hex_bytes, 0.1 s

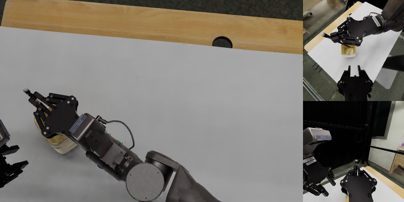R -215 874 260, -80 -1 59, 59 0 80, 6. L -263 946 163, 51 79 34, 56 0 -83, 28. Camera 1087, 0 96 28, 100 0 0

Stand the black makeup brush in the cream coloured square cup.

7968007EB7FD7E9800FFF800800800800800800940
